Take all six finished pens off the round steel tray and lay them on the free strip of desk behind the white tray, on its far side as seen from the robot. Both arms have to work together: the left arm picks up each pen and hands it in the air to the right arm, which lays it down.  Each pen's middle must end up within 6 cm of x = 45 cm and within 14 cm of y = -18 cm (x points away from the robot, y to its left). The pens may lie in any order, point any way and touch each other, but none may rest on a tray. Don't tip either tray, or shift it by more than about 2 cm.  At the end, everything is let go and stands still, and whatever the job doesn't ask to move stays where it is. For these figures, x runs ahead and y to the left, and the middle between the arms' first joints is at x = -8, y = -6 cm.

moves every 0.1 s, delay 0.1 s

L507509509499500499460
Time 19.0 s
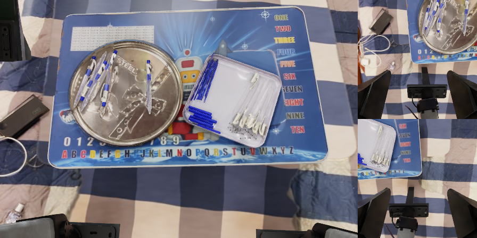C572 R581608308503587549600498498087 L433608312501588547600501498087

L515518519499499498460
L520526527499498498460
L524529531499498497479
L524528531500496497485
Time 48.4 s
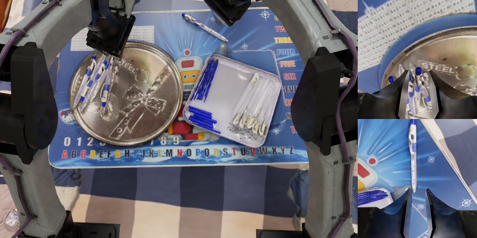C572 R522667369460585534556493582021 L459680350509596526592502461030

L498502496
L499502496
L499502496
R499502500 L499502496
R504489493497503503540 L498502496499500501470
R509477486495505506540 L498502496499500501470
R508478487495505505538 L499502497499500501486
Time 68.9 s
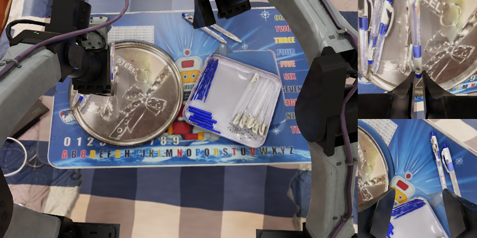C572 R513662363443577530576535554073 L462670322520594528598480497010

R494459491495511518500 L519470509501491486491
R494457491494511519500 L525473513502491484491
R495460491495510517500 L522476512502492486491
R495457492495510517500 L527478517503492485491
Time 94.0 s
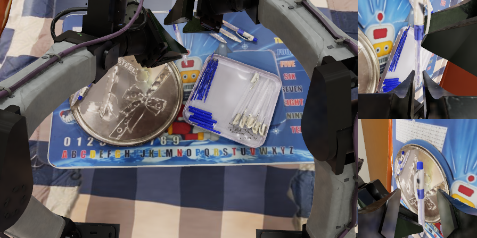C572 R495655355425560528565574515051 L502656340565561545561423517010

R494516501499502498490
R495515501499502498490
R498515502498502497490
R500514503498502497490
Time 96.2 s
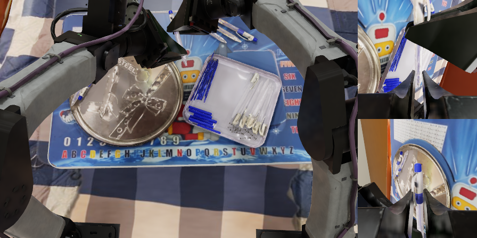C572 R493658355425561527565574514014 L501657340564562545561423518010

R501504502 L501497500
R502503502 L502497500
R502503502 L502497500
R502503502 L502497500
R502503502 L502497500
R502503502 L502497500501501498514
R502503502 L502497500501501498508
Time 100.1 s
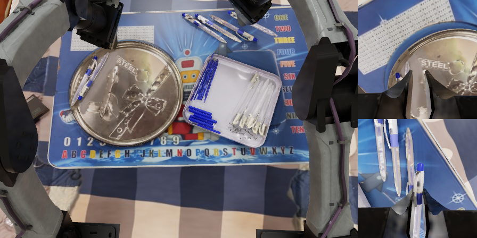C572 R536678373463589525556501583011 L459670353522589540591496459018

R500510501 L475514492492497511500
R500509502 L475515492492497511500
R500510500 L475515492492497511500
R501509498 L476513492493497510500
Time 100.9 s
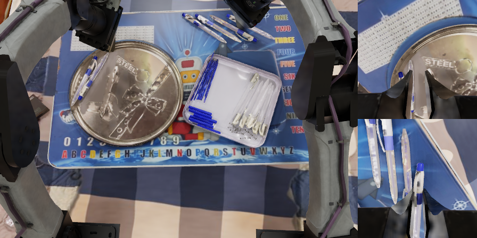C572 R536682374462589525556500583011 L457672352520590538591498458018

R501502498 L479509493494496508500
R501502497 L479509493494496508500
R502502497 L479509493494496508500
R502502497 L480509493494496508500
R502502497 L480509493494496508500
R501502497 L479509493494496508500
R501502497 L479509493494496508500
R501502497 L480509493494496508500
R502502497 L480509493494496508500
R502502497 L479509493494496508500
R501501497 L479509493494496508500
R500500498 L479509493494496508500
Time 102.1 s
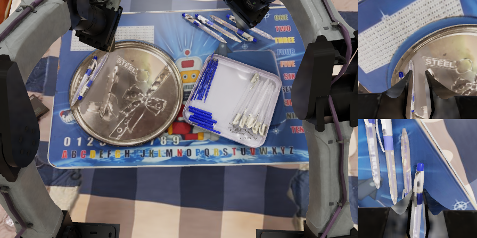C572 R536683374463589525556500583011 L457672352520591538591498458018

R500500498 L480509493494496508500
R500500498 L480509493494496508500
R500500498 L482508494495497507500
R500500498 L484507494495498507500
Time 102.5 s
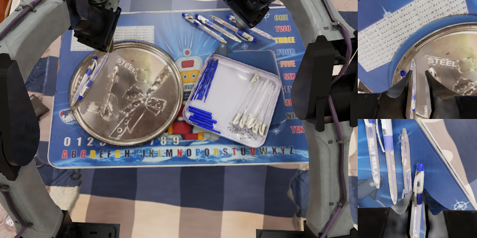C572 R536683374463589525555500583011 L456673352518591537591499459018

R500500497 L485506495496498506500
R500499498 L485506495496498506500
R499497499 L486506495496498506500
R499497499 L486506495496498506500
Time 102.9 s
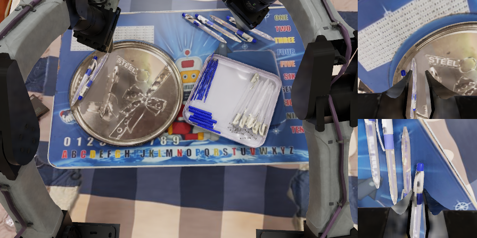C572 R536684374463589525555500584011 L456673352518591536591499459018

R499497499 L486506495496498506500
R500497499500500501514 L485508493495497507500
R500498499500500501510 L484510490494497509500
R500498499500500501507 L484511489494497509500
R500499500 L486510488494497509500
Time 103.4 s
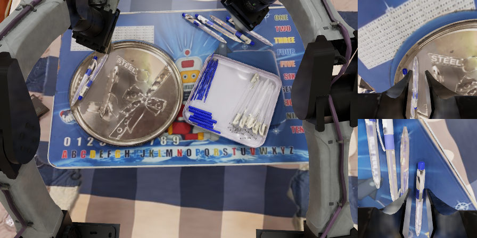C572 R536684374462589525555500584022 L454674351514593535592501460018

R500500499 L487511487494497508500
R501500499 L488512486493498508500
L489513485492498508500
L491516485492498507500
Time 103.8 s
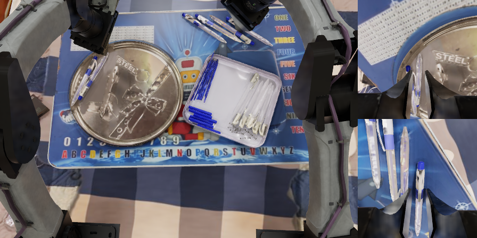C572 R536684374462589525555500584022 L452675350510594533592504461018

L492517486492498506500
L493515487493499505500
L496514490494499503500
L499512492496500502500
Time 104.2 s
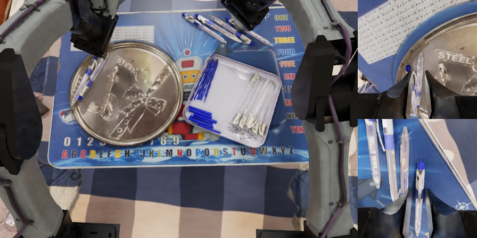C572 R536684374462589525555500584022 L451678349509595530592504461018

L501512494496500501500
L502512496497500500500
L502512497
L502512496
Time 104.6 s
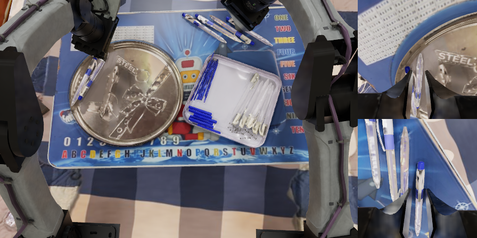C572 R536684374462589525555500584021 L452679349509595529592503461018

L501513496497500500500
L501513496
L501515495496500500500
L501516495496500500500
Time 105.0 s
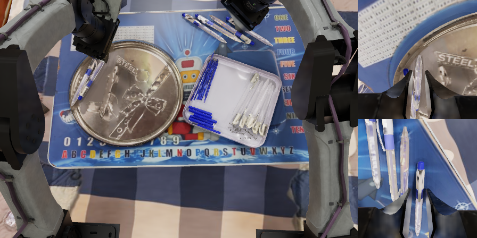C572 R536684374462589525555500584021 L452681348509596527592502461018

L500515495496500501500
L501515495496500501500
L500514495497500501500
L500514495497500501500
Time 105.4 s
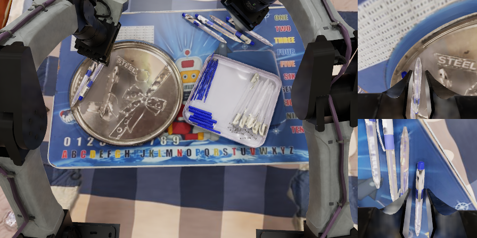C572 R536684374462589525555500584021 L452683348509596525592501461018

R500500500 L500500500500500500500
hold
R500499500 L500500500
R500498499
R500497499
R500497499
R500482502503500501540 L501501499500500500482
R500467504506500501540 L501502499500500500482
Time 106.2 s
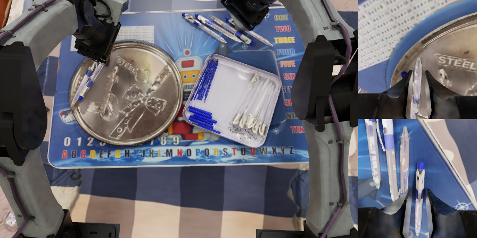C572 R536684374462589525555500584036 L452683348510596525592501461011

R499454507509500501537 L500504499500500500490
R499454507509500501513 L500504499500500501490
R497440505511502504508 L500504499500500500490
R495428503513504506500 L500504499
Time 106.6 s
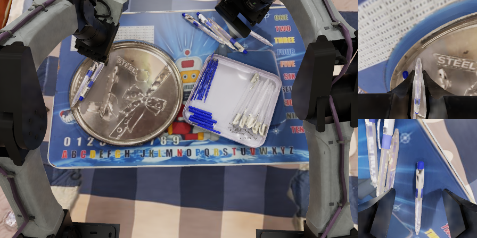C572 R536681374462589526555499584072 L452683348510596525592501461010

R493422502513505507500 L500504499
R486429497509510512500 L500504499
R481442491504513517500 L500504499
R477457482497515520500 L500489499
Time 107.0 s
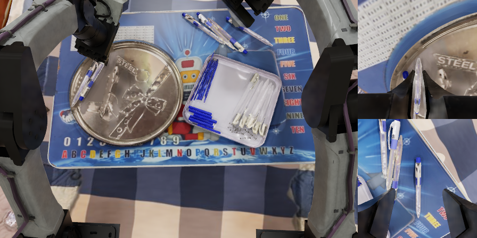C572 R535667373460585534561497579072 L452683348510596525592501461010

R474462480495516522500 L500474499
R478464488498512518500 L500473499
R477459486498512519500 L502463498499495493491
R474455485498513520500 L504457494497491487491
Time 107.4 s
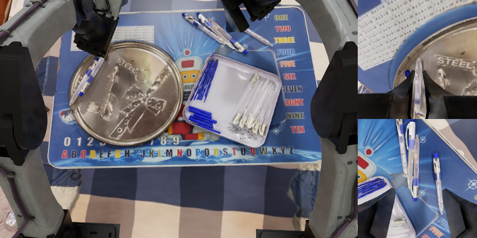C572 R532666366454583532571513569072 L453679350511596526592500460010

R471453479495514522500 L510451493497487482491
R469451477494515523500 L516447494498484479491
R468452477493515524500 L528453493497483477491
R468454475492514524500 L537458494497483476491
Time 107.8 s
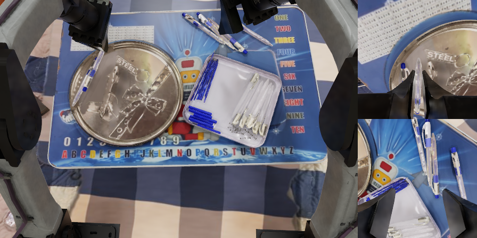C572 R526662359446578531578531555072 L456670351525593527594483472010

R469454474491514524500 L543466495497483475491
R470455473491514523500 L547471496497483475491
R471454472490513523500 L550473498498483475491
R471453472490513523500 L553475500499483475491
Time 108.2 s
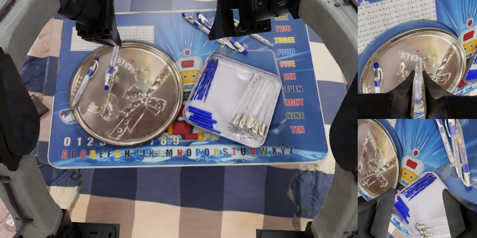C572 R521658349439574529578551536072 L467665350540587528592462489010

R471455473489512523500 L553476502500483474491
R470457472489512523500 L551475505501482474491
R464470484492508519500 L546474507502484476491
R461480494497505515500 L539472509503486479491
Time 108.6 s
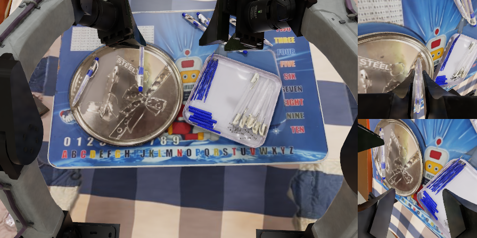C572 R515654341432568528573566516072 L481665350553579532582443505010

R461486504501503512500 L533472510504489483491
R466491505501502509500 L526473508504491485491
R476493505501501507500 L520475506505493489491
R485494505501501506500 L519476503504494489491
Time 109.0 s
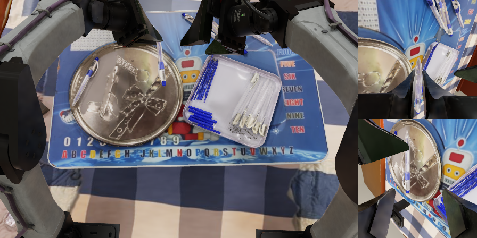C572 R505653341428564529569571515072 L488663352558572537574434513010

R491493504501501505500 L519477503504494490491
R493492502501500504500 L520477502505495490491
R494492501501500504500 L519477502505495491491
R494493500500500503500 L517477502505496491491
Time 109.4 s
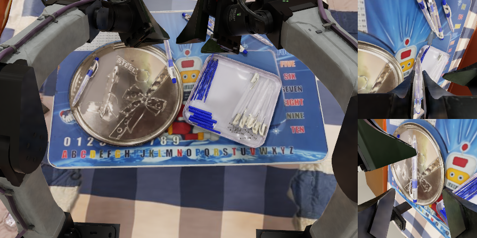C572 R504653342428563530568572514072 L493663352561569540569429517010

R494493500500500503500 L516476503505496491491
R494493499500499503500 L515476502505496491491
R494493499500499503500 L514477501505496492491
R494493499500499503500 L512477500505498494491
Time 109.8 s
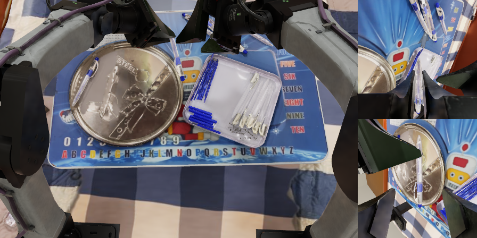C572 R504653342428563530568572514072 L495662353562566542564426520010

R494493499500499503500 L509477501505499495491
R494493499501499503500 L506478501506499496491
R494493499501499503500 L506478500506499496491
R495493499501499503500 L505479500506500496491
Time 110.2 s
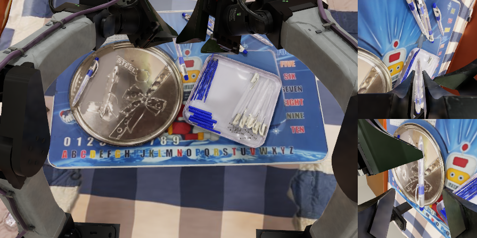C572 R504653343428563530568572514072 L496662354563565543563425521010

R495493499 L505480499505500497491
R495493499 L505480499505500497491
R495493499 L505480499505500497491
R494493499 L505480499505500497491
R495493499 L505480499505500497491
R495493499 L505480499505500497491
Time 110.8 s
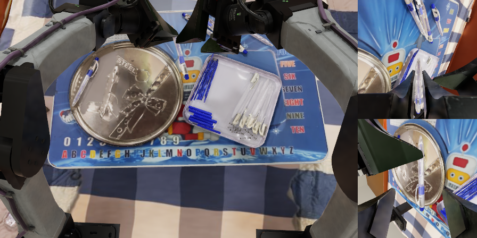C572 R504653343428562530568572514072 L497661354563564543562424521010

R495493499 L504482499505500498491
R495493499 L504488500503500498491
R495493499 L502497500
R495494499 L500503499
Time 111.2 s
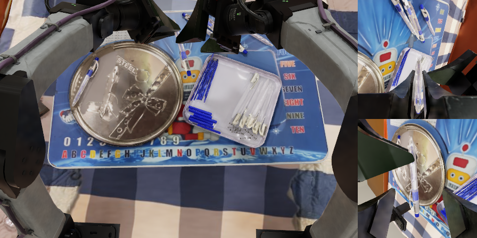C572 R504653343427562530568572514072 L498655354565560547560422517010

R496495499 L500504499
R497496499 L500504499
R498496499 L500504499
R499497499 L500504499
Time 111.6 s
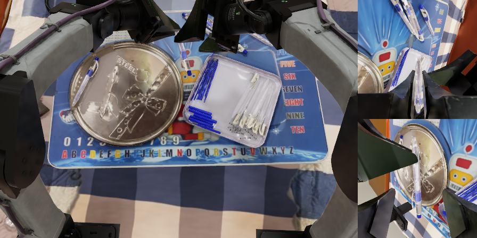C572 R503652342426561529566573515072 L498656354565560546560422517010

R499497499 L500504499
R499497499 L500504499
R499497499 L500504500
R499497499 L500503500
R499497499 L500503500
R499497499 L500503500
R495502498500500500495 L500503500
R492507498500500500495 L500503500
R490510497500500500490 L500503500
R492511499500501499490 L500503500
R494511501500501499490 L500503500
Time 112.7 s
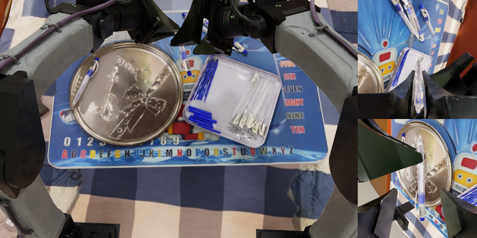C572 R499654340425560528565574515061 L498656354565560546560422517010

R496511503500502499490 L500503500
R497513503499502498490 L500503500
R497516502499502498490 L500502500
R498516502499502498490 L500503500
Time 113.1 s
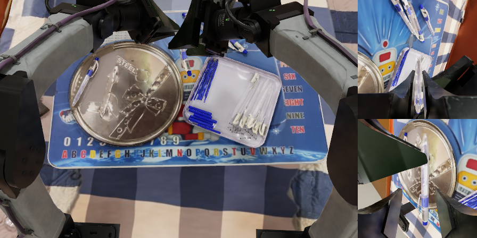C572 R497654340424559528564575516048 L498656354565560547560422517010

R500514503499503497490 L500503500
R502511504499503497490 L500503500
R503509505500503497490 L500503500
R503509505500503497490 L500503500
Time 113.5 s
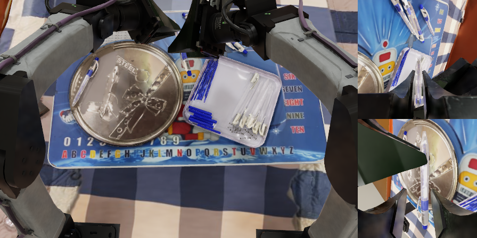C572 R496655340424559527564575516033 L498656354565560547560422517010

R504509505500503497490 L500502499
R504509505500503497490 L500502499
R503508504500502498490 L500502500
R502507504500501498490 L500502500
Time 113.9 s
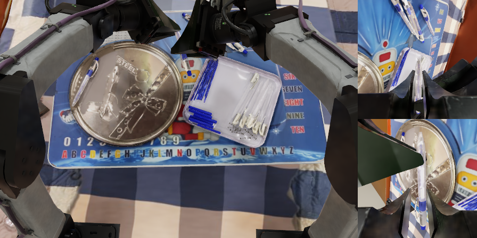C572 R497657340426560528566574515020 L498656354565560547560422517010

R501505504500501499490 L500502499
R500504503500501499492 L500502500
R500502503500501499493 L500502500
R500502503500500499494 L500502499
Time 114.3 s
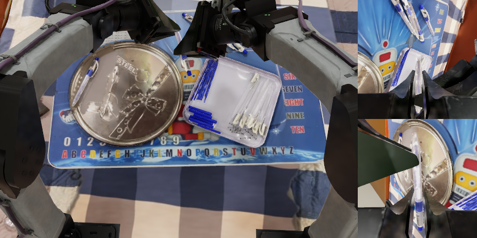C572 R497657340426561529566574514012 L498656354565560547560422517010

R500502503500500499495 L500502499
R500502503500500500495 L500502499
R500502503500501500505 L500502499
R500502503 L500502499
R500502503 L500502499
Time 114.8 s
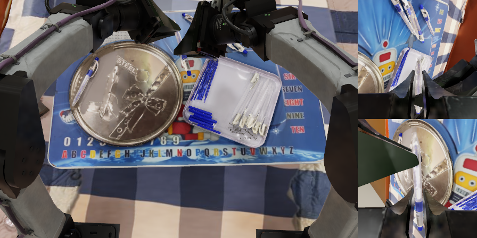C572 R497657340426561529566574514012 L498656354565560547560422517010

R500502503 L500502499
R500502503 L500502499
R500502503 L500502499
R500502503 L500502499
R500502503 L500502499
R500501503
R500501503
R500500503
R500500503
R500500503 L501500500500501500514
R500500503 L501500500500501500512
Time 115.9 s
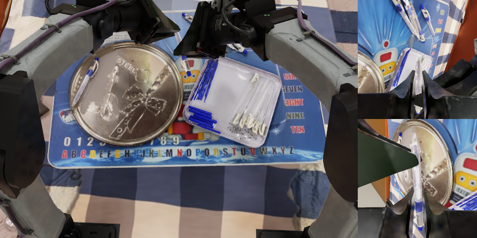C572 R497658340426561528566574513012 L498656354564561547560422518011

R500500503 L501500500500501500510
hold
hold
L499501501
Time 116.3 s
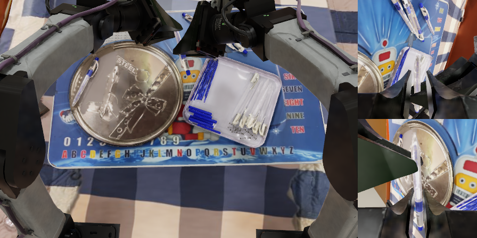C572 R497658341426560529566574513012 L498656353565560546560422517022

R514501505503497496500 L485497496502500504500
R527503511504494493500 L472492491504501507500
R531503512504494493500 L468490489504501508500
R539505512505490489500 L460490489507502512500
R548504513508488486500 L453495489509502517500
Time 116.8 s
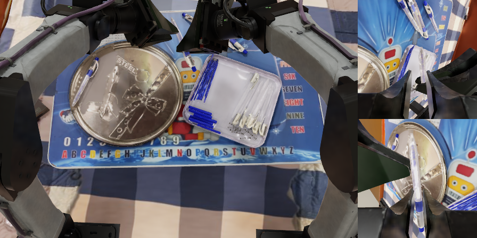C572 R502659345427563528568570521012 L493656351563562546564425514022

R549505511509484484500 L453501491510504521500
R548509505508482482500 L454505492511504523500
R549513502506481481500 L455506494511505524500
R550514501506481480500 L454507494510505525500
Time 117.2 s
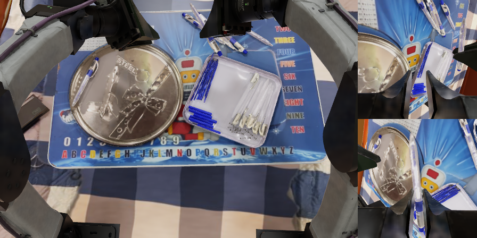C572 R514658353432568528573556540012 L483659349555569547577436504022

R552514501506482480500 L452506495510506526500
R553513501506482479500 L451505494509506526500
R553512501506482479500 L451504492508507526500
R553511501506481479500 L451503491507508526500
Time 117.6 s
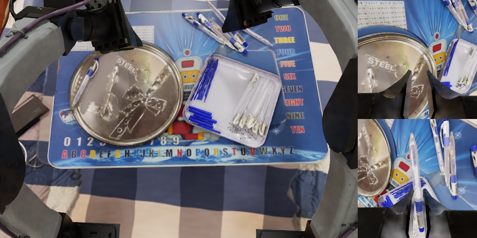C572 R527660359440576527573537558012 L472663348544576548588453493022

R554511500505481479500 L451503489506508526500
R554511501505481479500 L451502488505509526500
R554513501505482480500 L450503486504509526500
R553515500505482480500 L450502485503509526500
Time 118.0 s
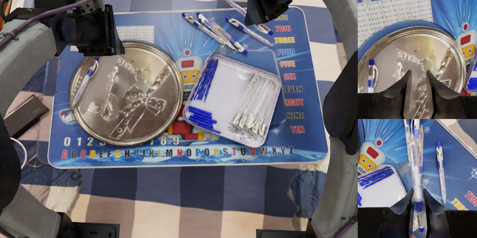C572 R540662365450582528567516573012 L462666345532582547595473482022

R547524500503484482500 L451505483500509525500
R540530502502486484500 L454505483498509524500
R531529500500489488500 L461504484498507520500
R521529498499493492500 L467506484496504516500
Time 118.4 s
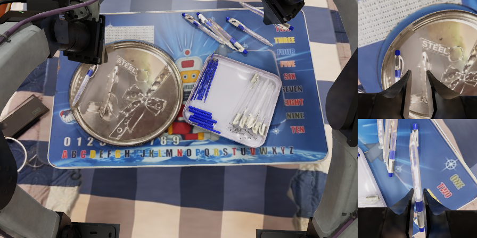C572 R551670367458587527557503582012 L452669342521587544596491472022

R514525498499496495500 L472507484495502513500
R510524498499498496500 L476507485494501511500
R509525497498499497500 L478508486494500509500
R508525496497499497500 L479509486494500508500
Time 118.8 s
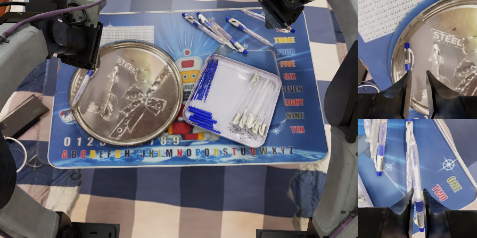C572 R552674369460587527555499584012 L449671340517589542595497468022

R507522495497499498500 L480509487494499508500
R507520495497500498500 L481511487493499507500
R507519494496500498500 L482512486493498507500
R506519494496500498500 L482513486493498507500
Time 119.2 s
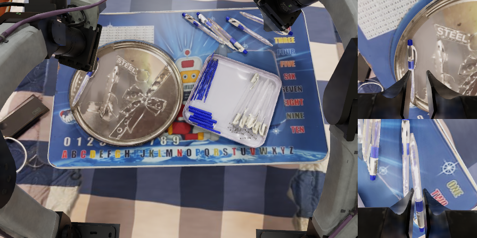C572 R552678370460587528555499584012 L448672339515590540594499467022

R506520493496500498500 L482512486493498507500
R506516492496500498500 L483510487493498506500
R507513491496500498500 L484509488494498505500
R507511491496500498500 L485508489494498505500
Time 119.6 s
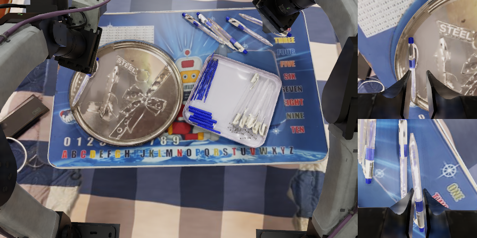C572 R552680370460587528555499584012 L447673339514591538594500467022

R507511491496500498500 L485507490495498505500
R506511490495500498500 L485507490495498505500
R506511490495500498500 L485506490495498505500
R507511490495500498500 L485506490495497505500
R507511490495500498500 L486506490495497505500
R507510490495500498500 L486506490495497505500
R506510490495500498500 L486506490495497504500
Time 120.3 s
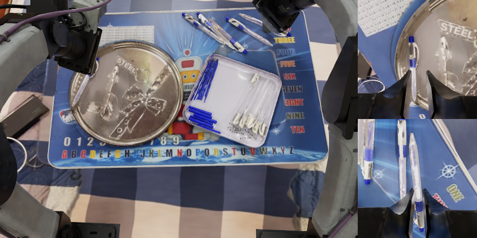C572 R552680370460587528555498584012 L447673338513592538594500466022

R507510490495500498500 L486506490495497504500
R507509490496500498500 L486506490495498504500
R507509490496500498500 L486506490495498504500
R507509490496500498500 L486506490495498504500
R507508490496500498500 L487506490495497504500
R506508491496500498500 L487506490496497504500
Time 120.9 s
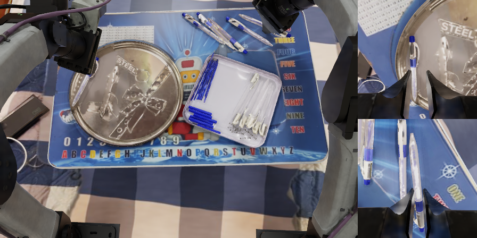C572 R552681370460587527555499584012 L446673338513592538594500467022

R505506492496500498500 L489505491496498504500
R504504494497500499500 L490505492497498503500
R504503494497500499500 L491504493497498503500
R504503494497500499500 L491504493497498503500
